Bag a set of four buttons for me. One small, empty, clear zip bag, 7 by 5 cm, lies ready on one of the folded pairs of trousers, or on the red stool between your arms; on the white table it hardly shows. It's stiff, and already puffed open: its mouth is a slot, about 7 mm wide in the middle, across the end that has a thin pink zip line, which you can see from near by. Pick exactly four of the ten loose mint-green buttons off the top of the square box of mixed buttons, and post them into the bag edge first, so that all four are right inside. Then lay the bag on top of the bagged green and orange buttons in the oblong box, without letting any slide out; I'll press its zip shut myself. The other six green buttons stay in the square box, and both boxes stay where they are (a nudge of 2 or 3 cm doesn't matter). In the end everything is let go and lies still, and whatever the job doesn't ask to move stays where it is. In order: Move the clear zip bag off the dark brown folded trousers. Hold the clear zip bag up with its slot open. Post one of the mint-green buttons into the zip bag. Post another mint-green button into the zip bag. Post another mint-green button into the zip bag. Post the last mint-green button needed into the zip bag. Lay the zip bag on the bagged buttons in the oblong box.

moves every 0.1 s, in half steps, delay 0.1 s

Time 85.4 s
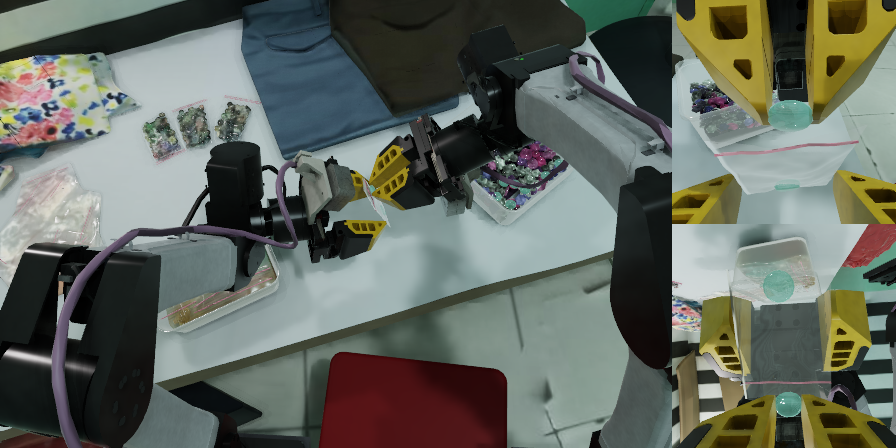C564 R489643331411542481519496402013 L490656332594526520522498402048

R494480497504498504500
R494482497
R496484498
R496484498
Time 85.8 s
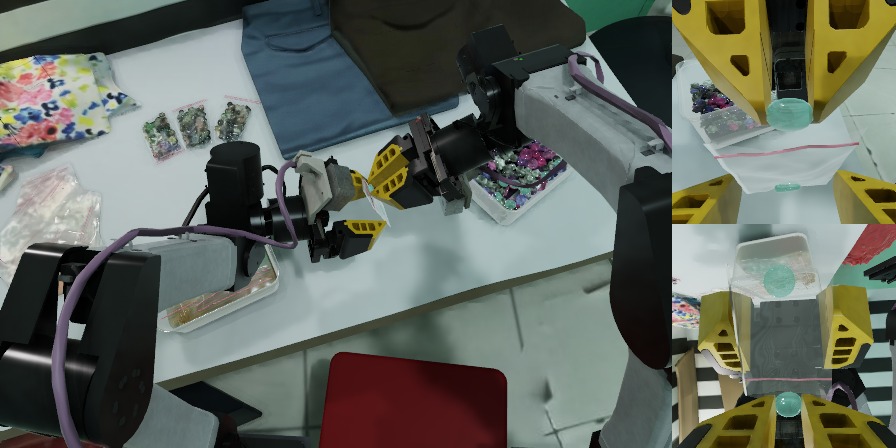C564 R489643331411541481519497402013 L490656332594526521522498402048

R498486498
R502494500
R515506510501504494500 L496502502
R522514517501508492500 L494502503
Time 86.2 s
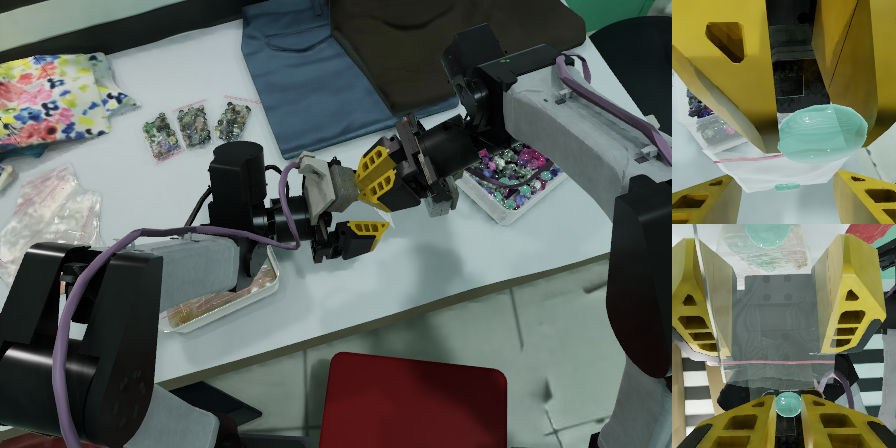C564 R485639328410537477524499403013 L492656331595525519520499402048

R522514515501508492500 L494502503
R519516512501506492500 L496502502
R511514505501504492500
R504512500
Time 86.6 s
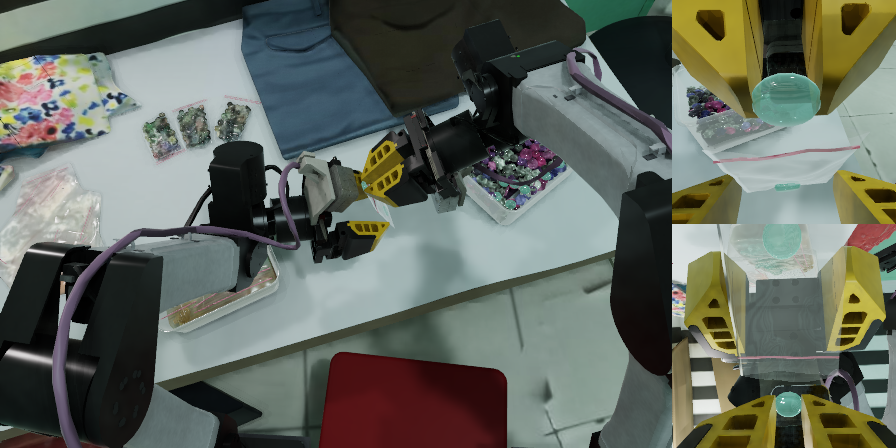C564 R488640330410538480521498402013 L492656331595525519520499402048

R502508498
R502506498
R500504498
hold
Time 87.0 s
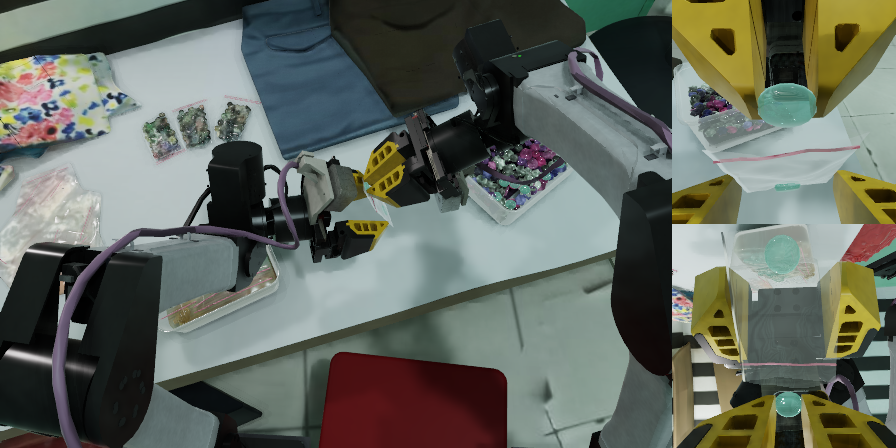C564 R488641330410540481520498402013 L491656331595525520521499402048

hold
hold
hold
hold
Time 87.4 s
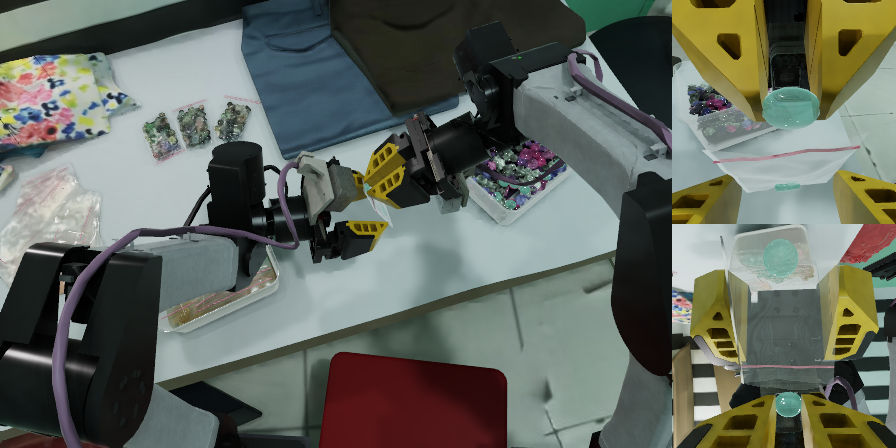C564 R488641330410540481520499402013 L491656331595526520521498402048

R496498500
R494498497500498502500
R494498497
R496498500
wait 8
R496498500
R492498499498498500500
R494498499
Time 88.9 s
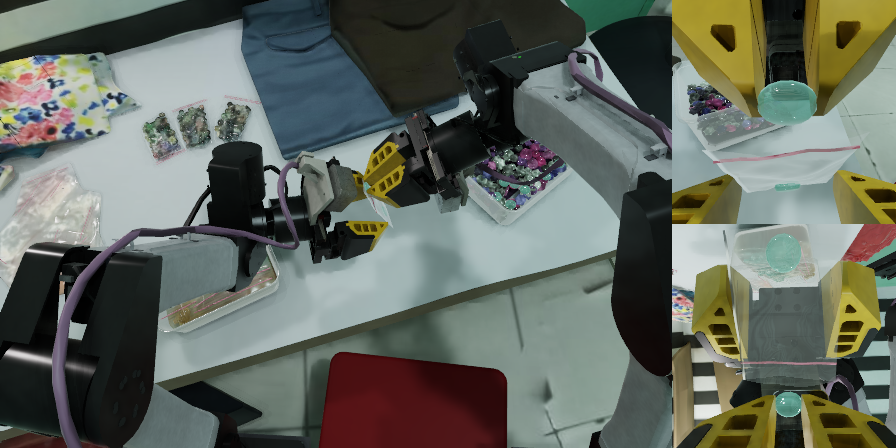C564 R488640330410540481520499402013 L491656331595526520521498402048

R494500499
R496506498
R498508498
R498510498
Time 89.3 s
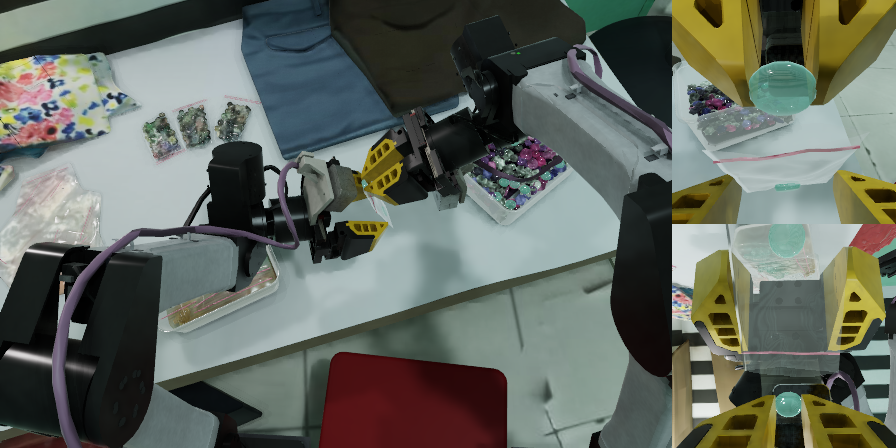C564 R487639330410540480521499402013 L491656331595526520521498402048

R498510498
R498508498
R498508498
R500508500
R500508500
R500508500
R500506500
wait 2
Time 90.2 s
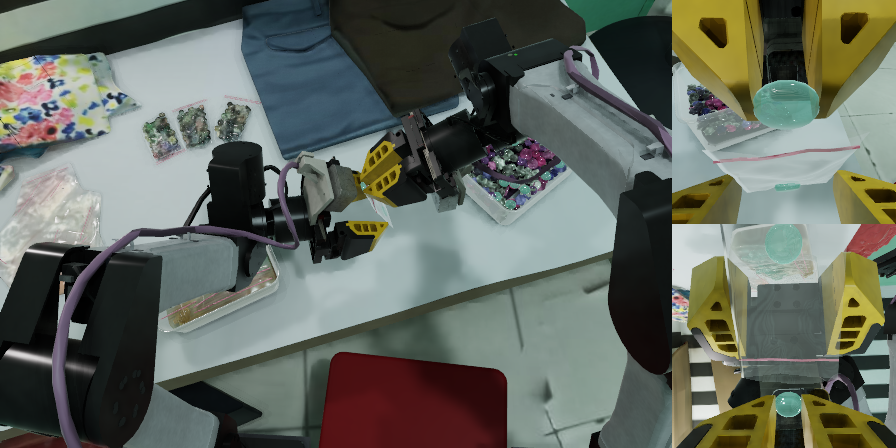C564 R487640330411540480521498402013 L491656331595526520521498402048

R504506500
R506510503
R506512503
R506512503
R506508501
R506506501
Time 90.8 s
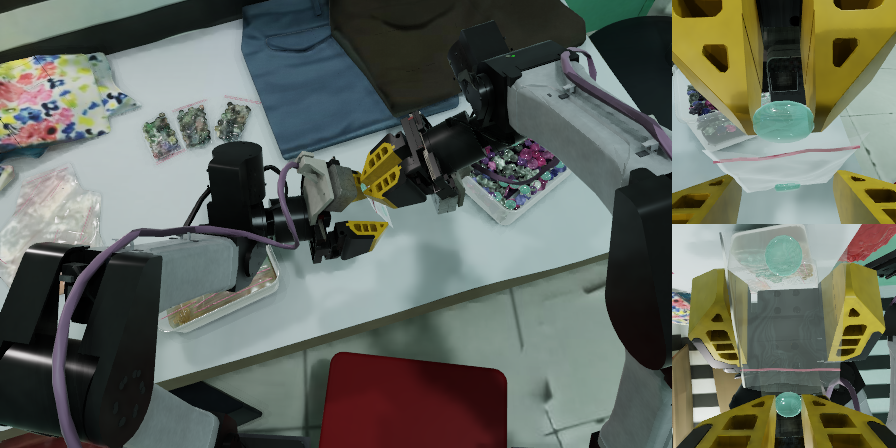C564 R487641330411540479521497402013 L491656331595526520521498402048

R506504501502502500514
R506504501504502500508
R506502503
R506500503
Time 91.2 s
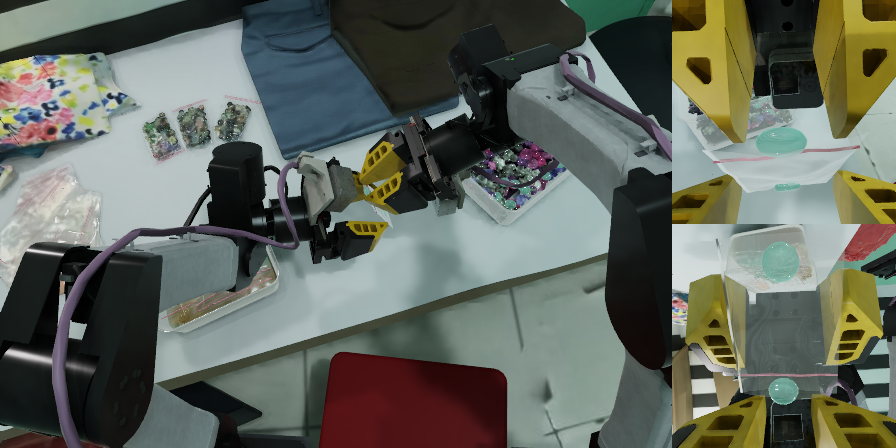C564 R487642330410539479521497402022 L491657331595526519521497402048

R504498502
R504498502
R504498502
R504490502
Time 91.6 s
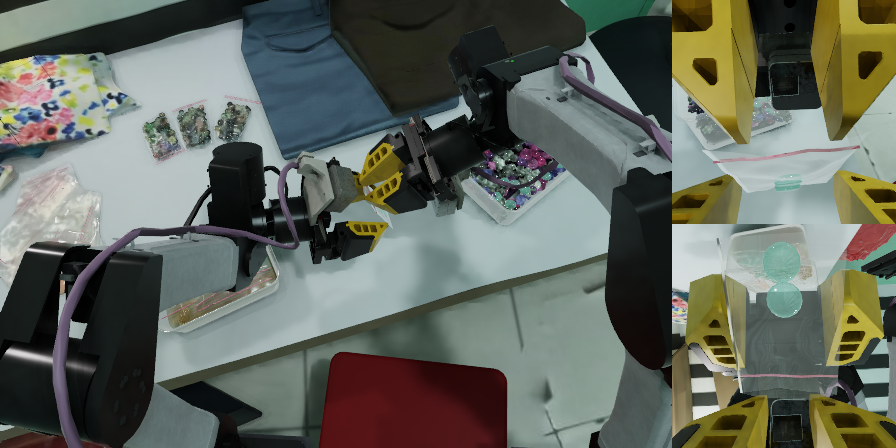C564 R487642330410539479521497402022 L491657331595526520521497402048

R504482500
R523476509502506486500
R541472515501512474500
R562478523502518464500
R572486524501520458500
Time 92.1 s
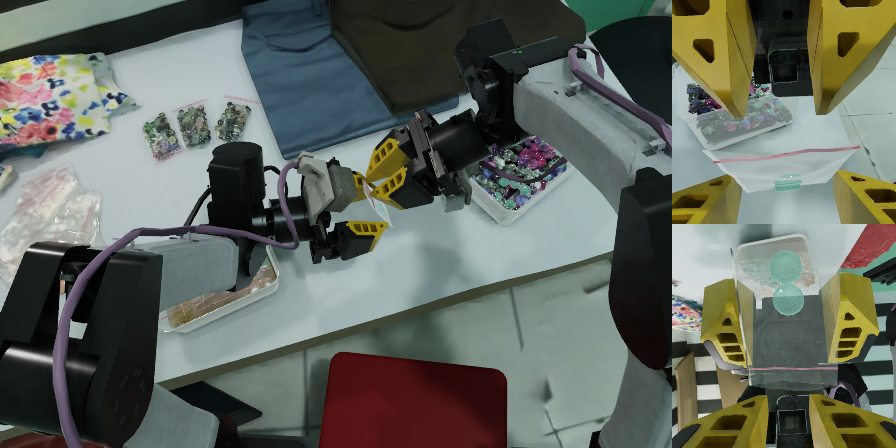C564 R491641333413547484517496401022 L491656331595526520521498402048

R576502523499520454500
R576512523496520449500
R576522523496520449500
R578524523494520447500
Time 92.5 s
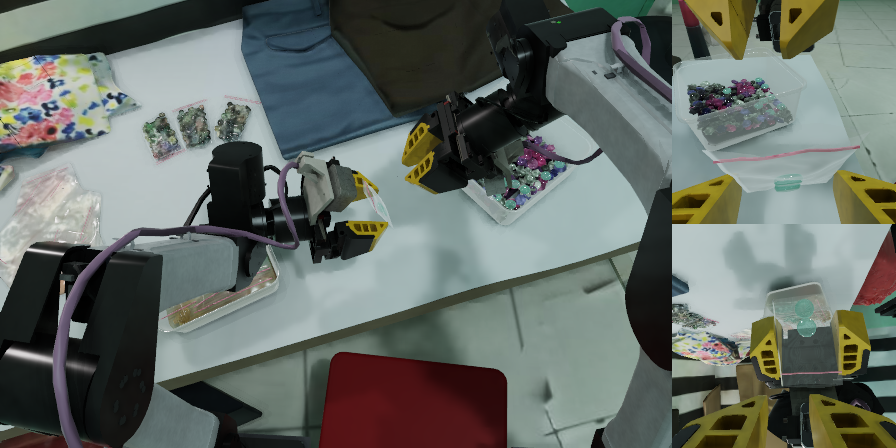C564 R502643337425566492506495400022 L491656331595526520521498402048

R580530525494518447500
R579534527492518445500
R581544528490516445500
R581554528488516444500
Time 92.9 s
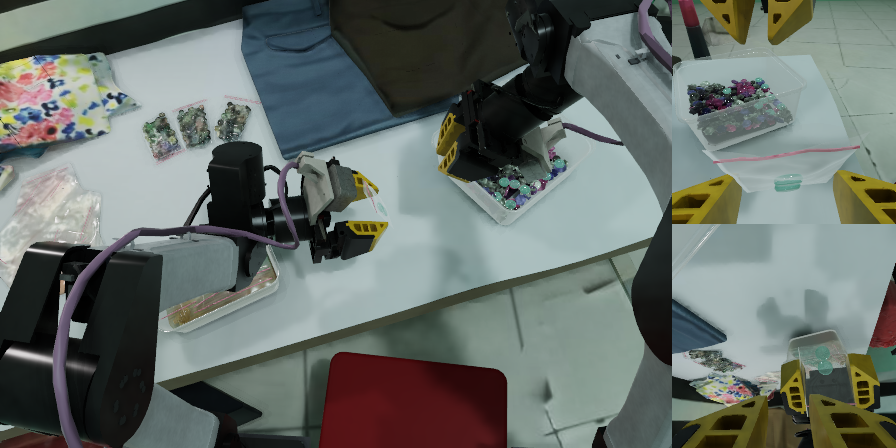C564 R513646342443582499497496400022 L491656331595526520521498402048

R584560526486516444500
R586560526489516442500
R586558526491514443500
R584558526491512443500
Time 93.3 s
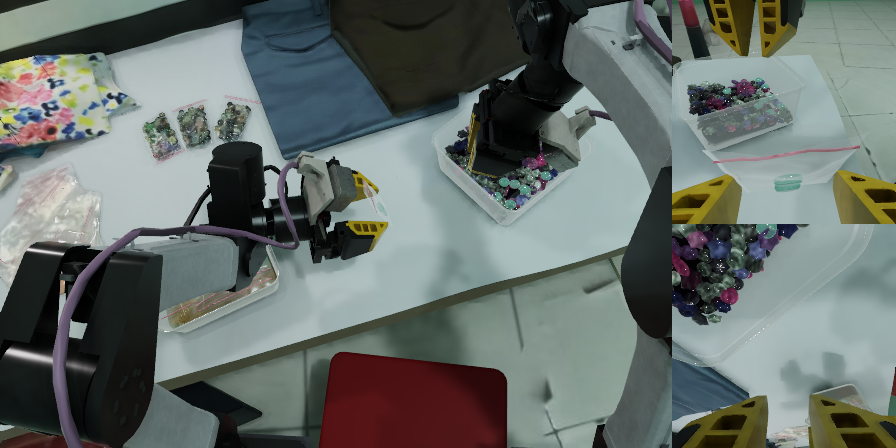C564 R524654346466594499490495401022 L491656331595526520521498402048

R582560526493510443500
R574558523492508447500
R560548517493508455500
R548542518496506461500
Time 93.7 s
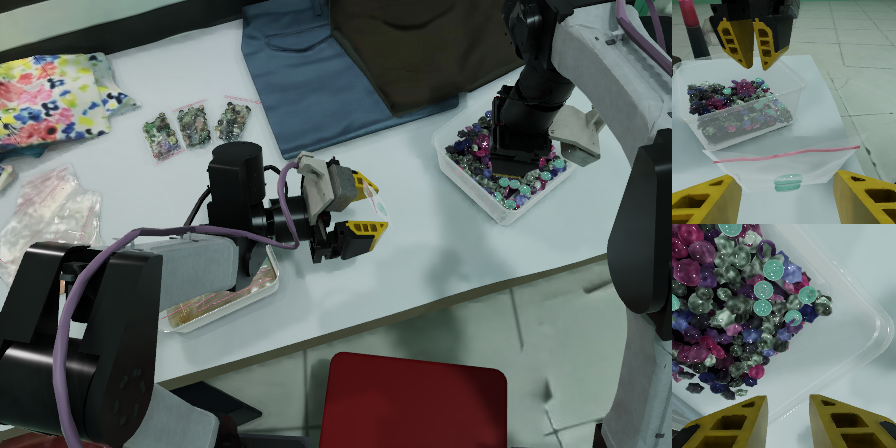C564 R534663349488599497486495401022 L491656331595526520521498402048

R537536514498504468500
R530534516500502470500
R525532513499502474500
R517528508498500480500
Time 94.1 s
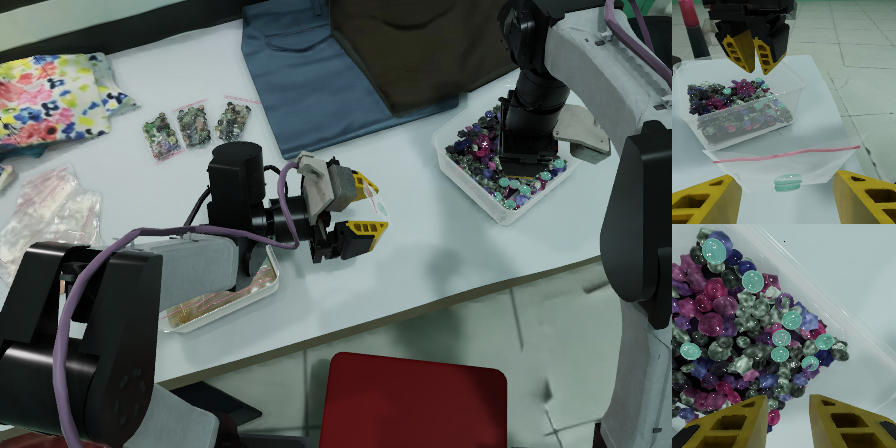C564 R539666351501600498484498401022 L491656331595526520521498402048

R510528503496500481500
R508530501496500483500
R506536497494498481500
R506538497494498481500
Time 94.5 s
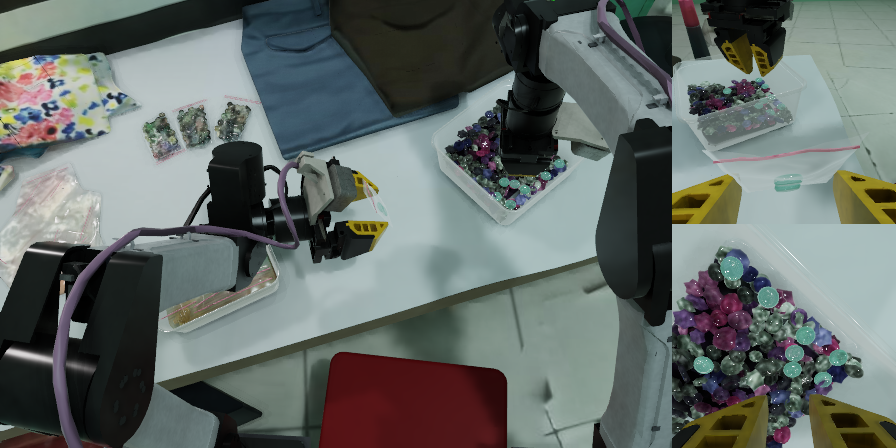C564 R540668352506600499485500401022 L491656331595526520521498402048

R506536497494498483500
R504528496493500487500
R504522496495500489500
R503518494495502491500
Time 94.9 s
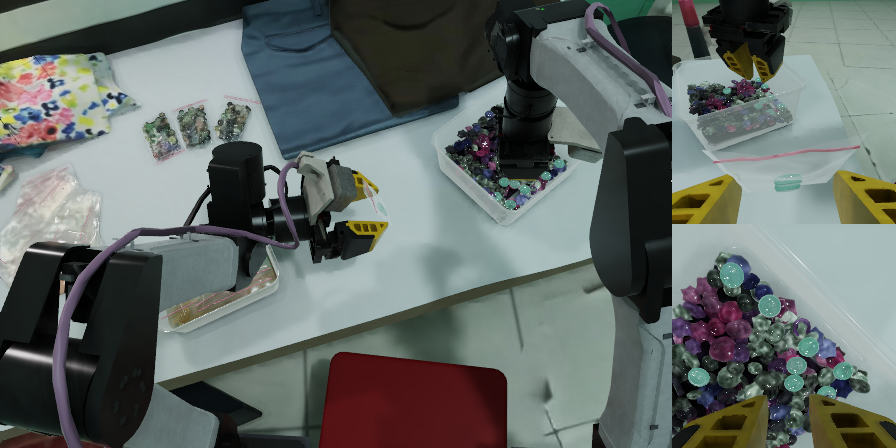C564 R541670352510599499486501401022 L491656331595526520521498402048

R501518494495500491500
R501516494493500493500
R501516494493500493500
R501514494495500493500
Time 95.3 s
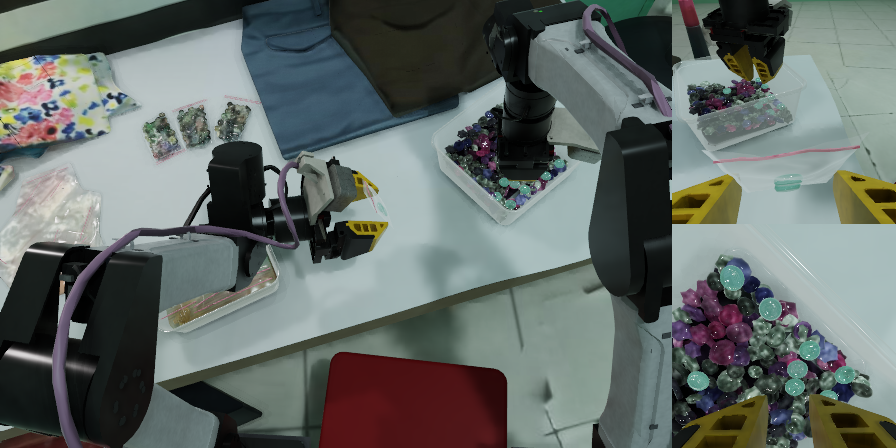C564 R541672352512599498486500401022 L491656331595526520521498402048

R500506496496502496500
hold
R502496498
hold
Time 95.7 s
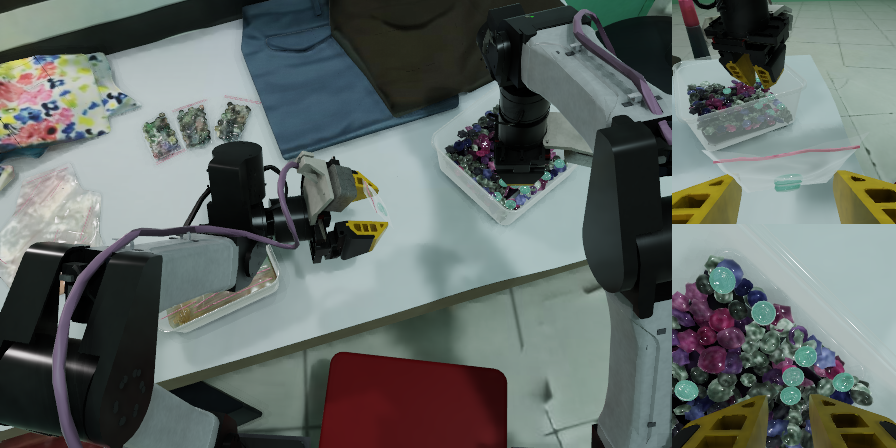C564 R541673351514599497485499401022 L491656331595526520521498402048

hold
hold
hold
hold
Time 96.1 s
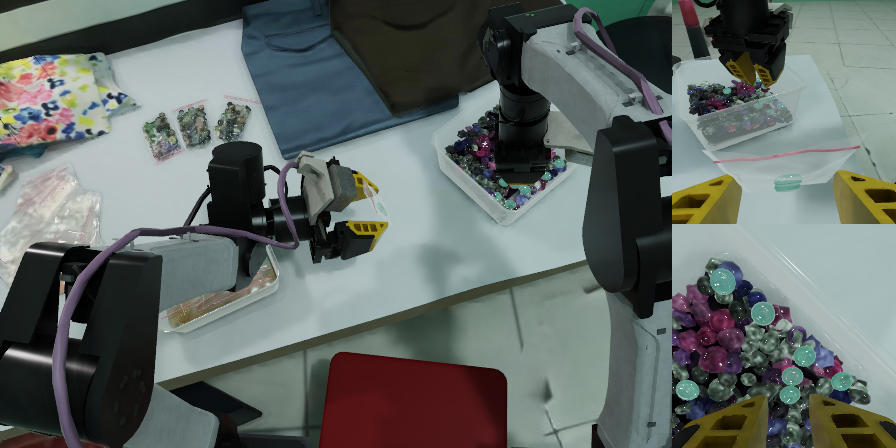C564 R541672351514599497485499401022 L491656331595526520521498402048

hold
R498512500
R494522499500504500500
R492530497
R490534497500506500500
R491534495
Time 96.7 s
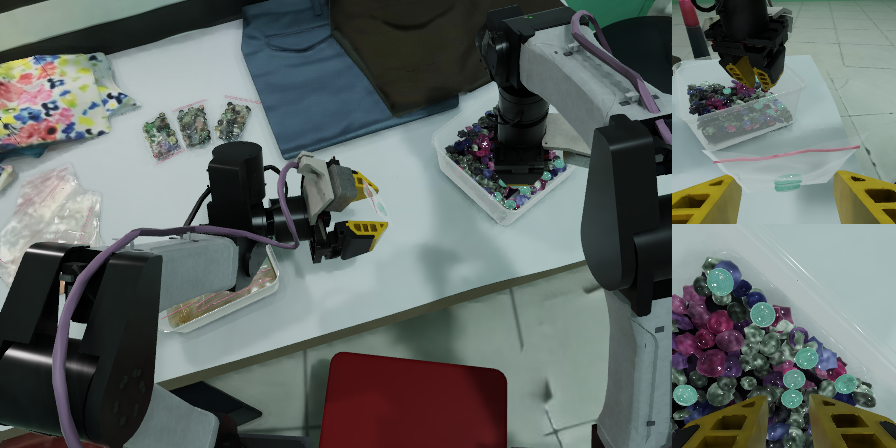C564 R540675351514599496483498401022 L491656331595526520521498402048

R490530497
R492528497502504500500
R492524497
R492522497
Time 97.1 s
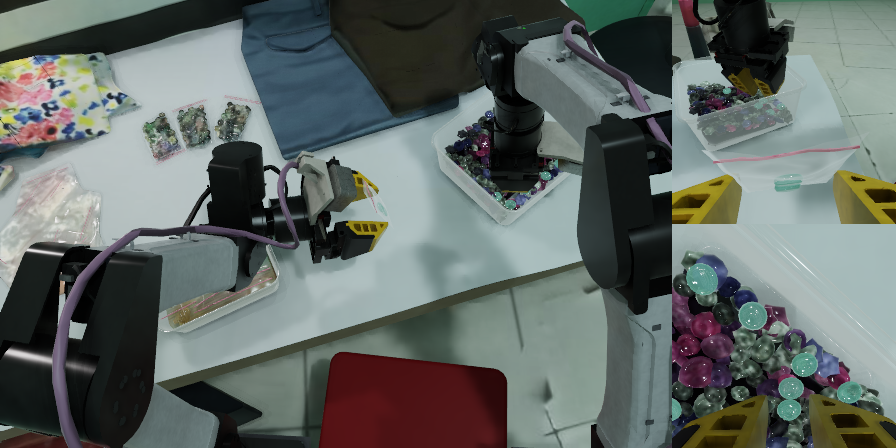C564 R540677351514599496481499402022 L491656331595526520521498402048

R494522497
R496520498
R496518496
R496516496
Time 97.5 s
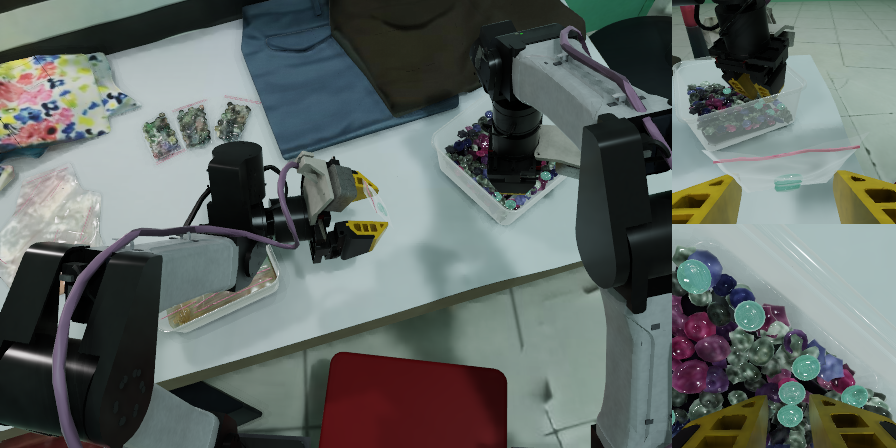C564 R539679351514599497480499402022 L491656331595526520521498402048

R496514496
R496512496
R496512496
R496510496
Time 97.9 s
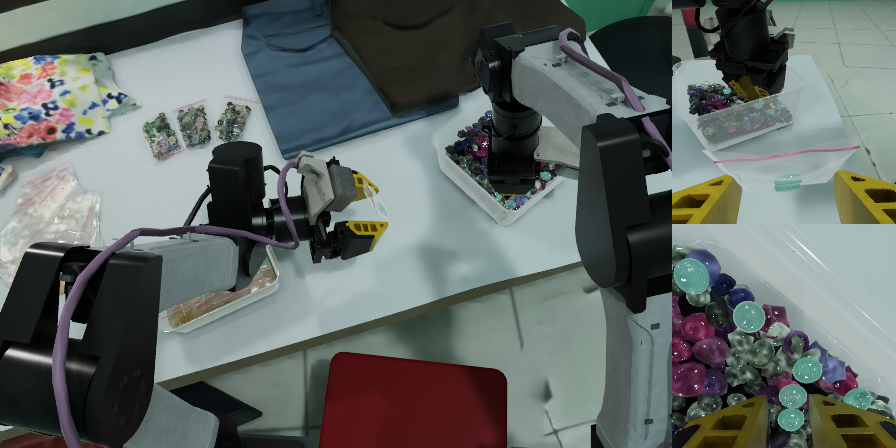C564 R540680351514599496480499402022 L491656331595526520521498402048

R496506498
R496504502
R496502502
R496502502
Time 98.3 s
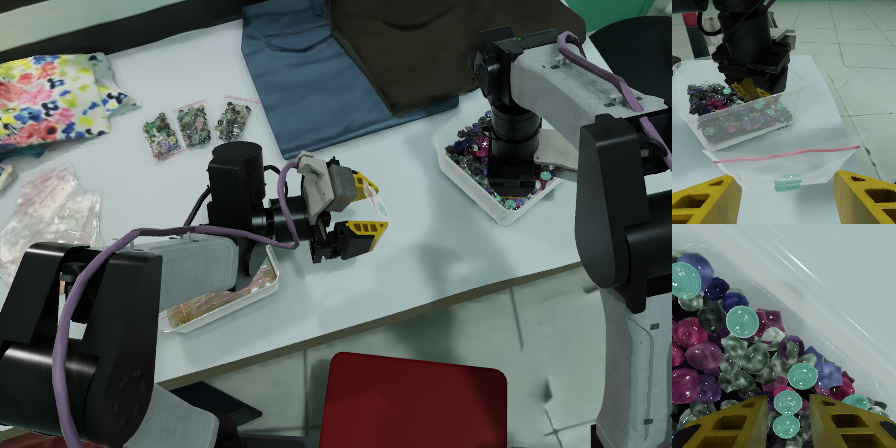C564 R540680351515599496480499402021 L491656331595526520521498402048

R496502502
R496502502
R496502502
R496502502
R496502502
R496502502
R496502502
R496502500
R498504500
R498504500500498502495
R498504500500498502495
R498504498498500502494
R496504498498500502494
R496504496498500502494
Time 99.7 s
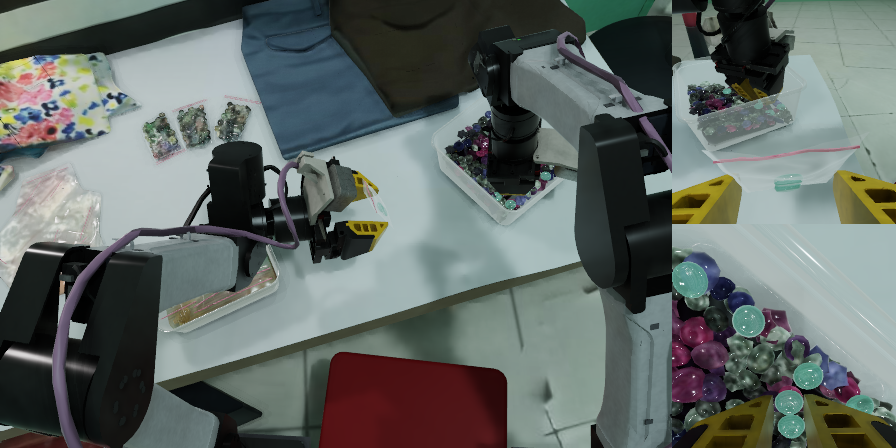C564 R540680351515599497481500402014 L491656331595526520521498402048

R498502496498500502495
R498504496498500502495
R498504496498500502495
R495476495497502512507
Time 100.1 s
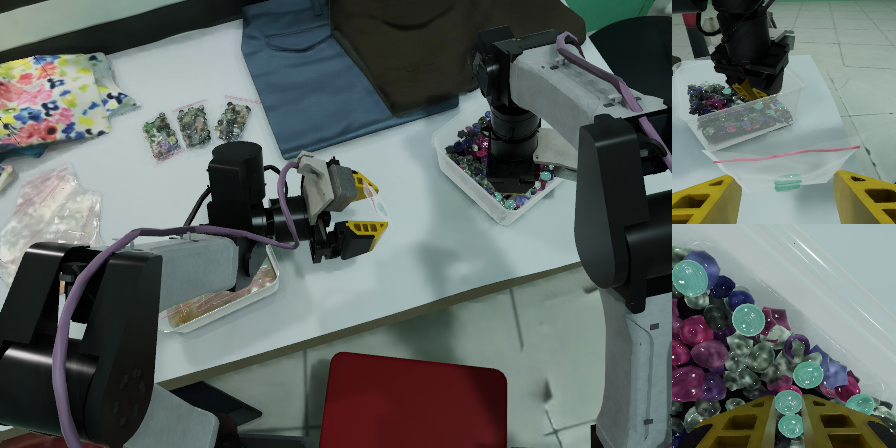C564 R540680351515599497481500402013 L491656331595526520521498402048

R491450493497504522500
R479424489498506538500
R473398487500508548500
R467376488506506553500
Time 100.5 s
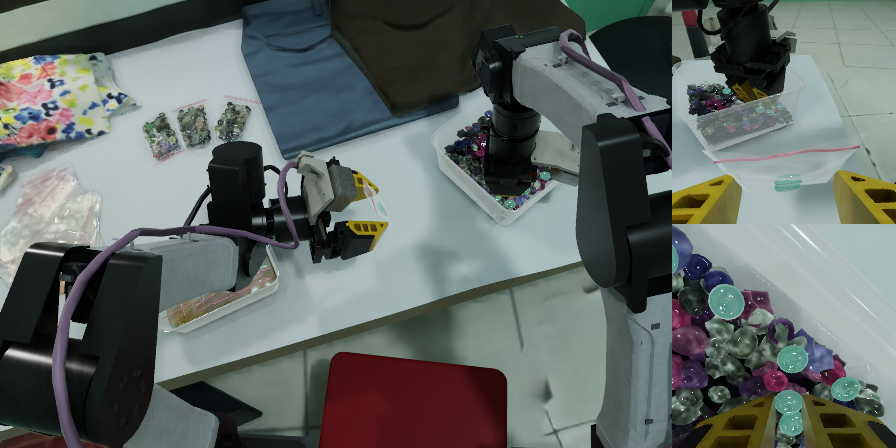C564 R535679350501600493479494402013 L491656331595526520521498402048

R464362484510502555500
R454364477510498555500
R449374470508494555500
R444386465508492555500
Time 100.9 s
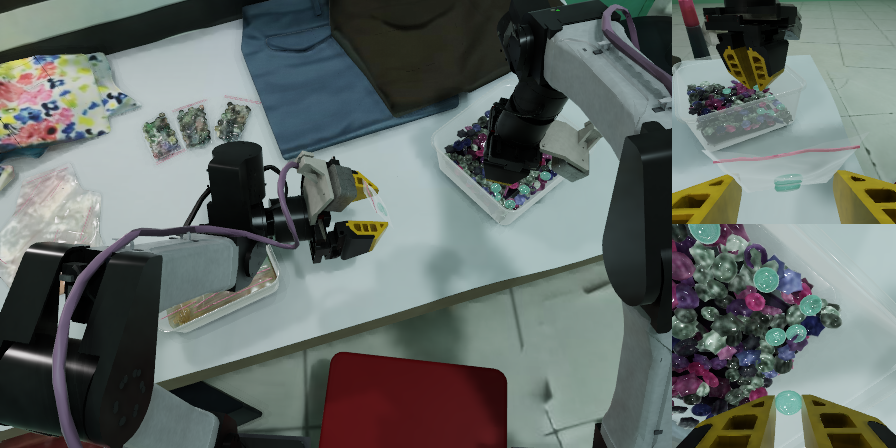C564 R528665348475597497480492402013 L491656331595526520521498402048

R440392463508490555500
R438398459508490555500
R437402456508488555500
R435406456510486555500
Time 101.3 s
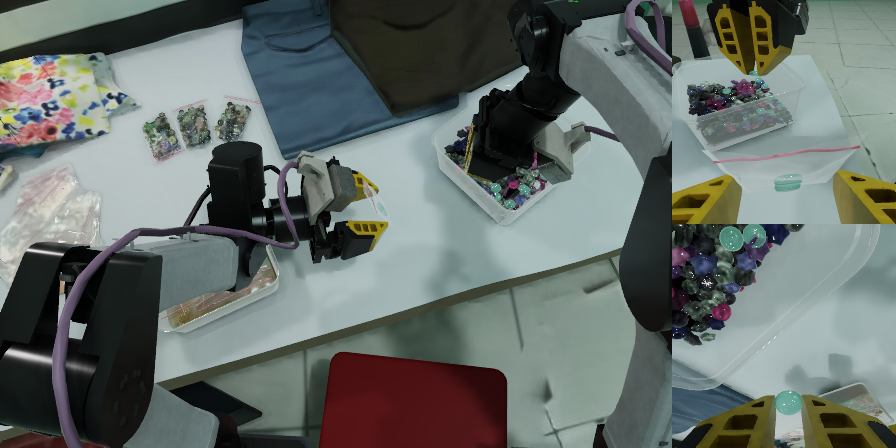C564 R519655343451587497486489402013 L491656331595526520521498402048

R432406460512486556500
R428408463514484556500
R424406465515480558500
R422408465517478558500
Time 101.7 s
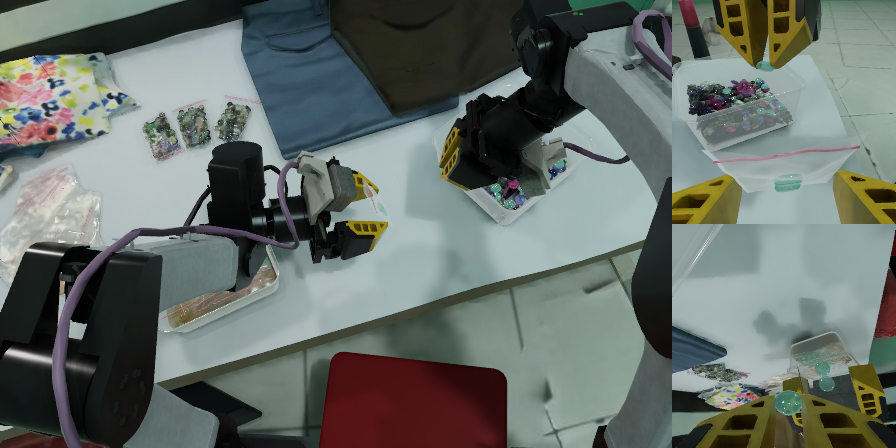C564 R508648338431572494496487401013 L491656331595526520521498402048

R424410465517478558500
R429416468516478554500
R437420472516480550500
R458430481514486538500
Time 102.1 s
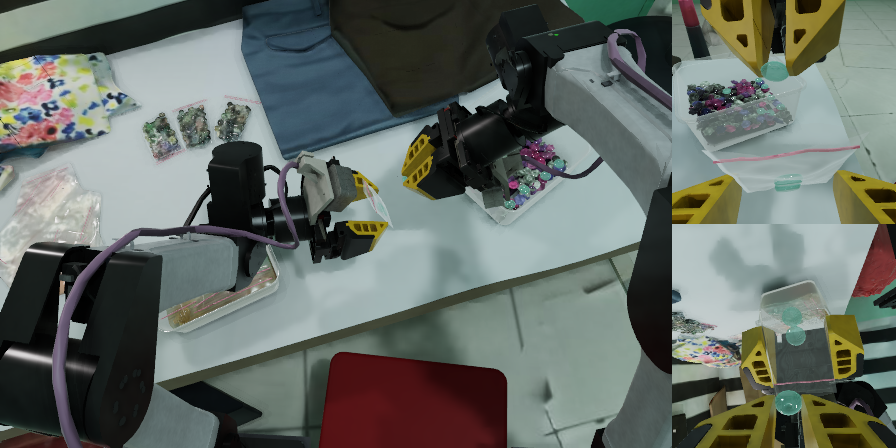C564 R497643333417554487509490401013 L491656331595526520521498402048

R466444484512488534500
R471452489513490530500
R477458489511492525500
R481466492510492519500
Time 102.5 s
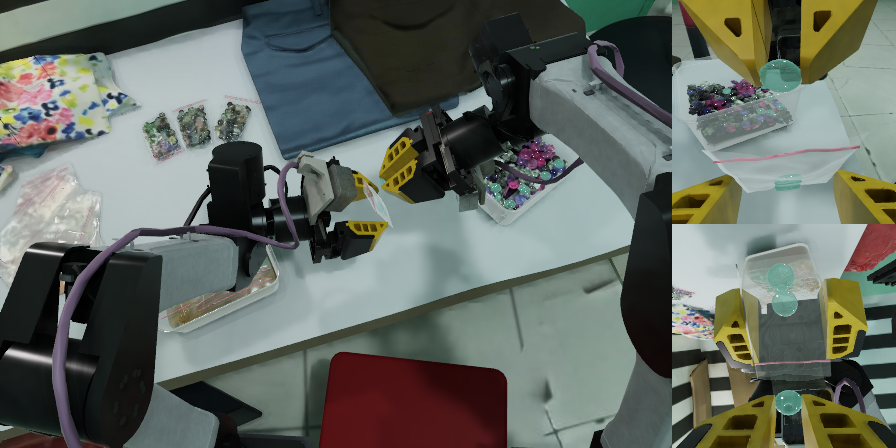C564 R491641331412544484515494401013 L491656331595526520521498402048

R485470494509494513500
R487476494507494511500
R487482494505494509500
R491486495503494506500
